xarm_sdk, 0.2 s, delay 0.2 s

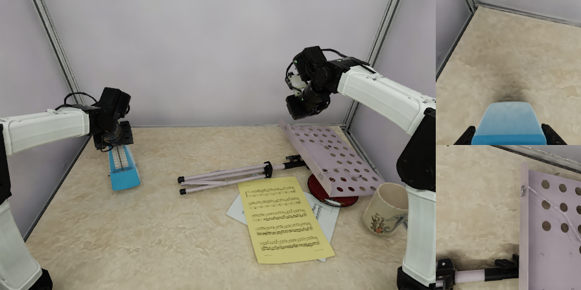R 485 -238 239, 60 2 -80, 24 -96 16, 10. L 454 339 170, 64 28 -71, 35 -94 -6, 53. Camera -181 6 666, 77 1 -64, 0 -100 -1
right.set_servo_cartesian([485.3, -238.2, 238.9, 168.9, -35.4, 20.5])
right.set_gripper_position(93)
left.set_servo_cartesian([454.2, 339.2, 170.2, -175.3, -44.3, 17.0])
left.set_gripper_position(473)

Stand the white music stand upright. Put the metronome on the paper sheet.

right.set_servo_cartesian([470.9, -268.7, 209.9, 178.6, -35.2, 13.6])
right.set_gripper_position(237)
left.set_servo_cartesian([435.7, 329.0, 252.2, -178.8, -53.1, 20.6])
left.set_gripper_position(101)
